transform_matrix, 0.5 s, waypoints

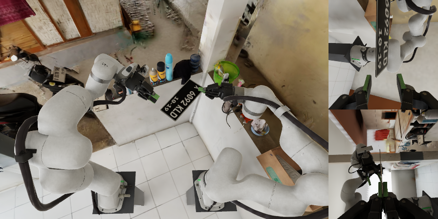R 429 -233 394, 21 98 -1, 2 -2 -100, 4. L 352 13 428, -48 -80 -35, -19 -30 94, 50. Camera -138 -30 1186, 49 0 -87, -2 -100 -1
right matrix: 0.978 0.019 0.207 0.429 -0.207 -0.016 0.978 -0.233 0.022 -1.000 -0.011 0.394; gripper: 0.004
left matrix: 0.854 -0.193 -0.484 0.352 -0.520 -0.296 -0.801 0.013 0.011 0.936 -0.353 0.428; gripper: 0.050

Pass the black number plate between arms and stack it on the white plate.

right matrix: 0.978 0.000 0.207 0.436 -0.207 -0.003 0.978 -0.243 0.000 -1.000 -0.003 0.391; gripper: 0.000
left matrix: 0.849 -0.200 -0.489 0.363 -0.529 -0.320 -0.786 0.016 0.001 0.926 -0.377 0.432
